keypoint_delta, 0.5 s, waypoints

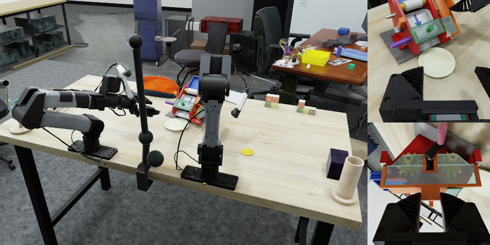R 87 604 1303, -21 69 69, -42 57 -70, 32. L -131 609 1235, 86 32 39, 42 -2 -91, 93. Camera 740, 0 49 87, 100 0 0

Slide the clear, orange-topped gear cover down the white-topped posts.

R509508500499524475525487520 L500500500502500496498500504
